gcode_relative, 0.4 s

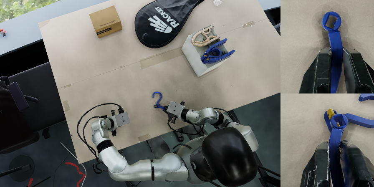R 213 45 28, 50 57 -65, 76 -65 0, 11. L 234 262 14, -3 -43 -90, -100 6 0, 10. Camera 172 190 942, 17 -7 -98, -36 -93 0

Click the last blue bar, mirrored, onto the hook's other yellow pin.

T1 G91 G1 X-0.8 Y1.6 Z0.8 A0.1 B0.1 C0.1 S0.0
T2 G91 G1 X-0.3 Y-0.7 Z14.3 A0.0 B0.0 C0.0 S0.0
